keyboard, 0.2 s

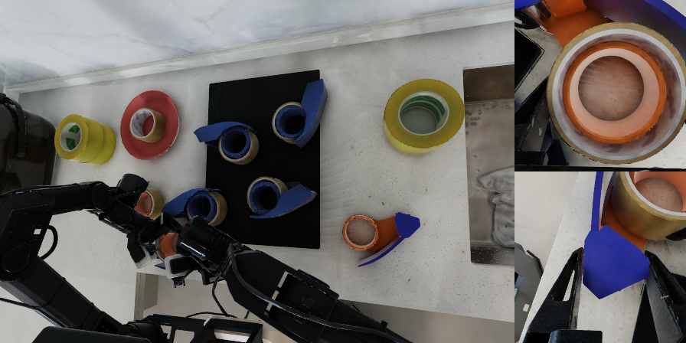R -397 673 -128, -75 64 -17, -23 0 97, 46. L -484 687 -103, 34 81 -48, -82 0 -58, 90. Camera 719, -34 93 11, 94 34 0

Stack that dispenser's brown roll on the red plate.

R> x46 L> r23 x40
